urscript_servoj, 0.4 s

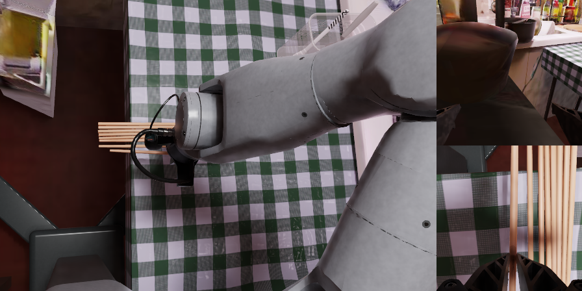R joints 25 -70 -75 -121 84 23 -1, 259 -172 55, -1 -1 -100, 100 -7 -1, 5. L joints 160 -58 -134 -107 -48 -12 -45, 244 398 178, 88 -37 -30, -38 -92 3, 83. Camera 150 14 857, 14 -32 -94, -6 -95 31
servoj([0.4409, -1.2240, -1.3098, -2.1041, 1.4599, 0.3955, -0.0228]) # right
rq_move(240) # right
servoj([2.7852, -1.0052, -2.3343, -1.8750, -0.8373, -0.2176, -0.7809]) # left
rq_move(0) # left

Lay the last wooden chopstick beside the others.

servoj([0.4336, -1.2448, -1.2812, -2.1147, 1.4408, 0.4056, -0.0280]) # right
rq_move(255) # right
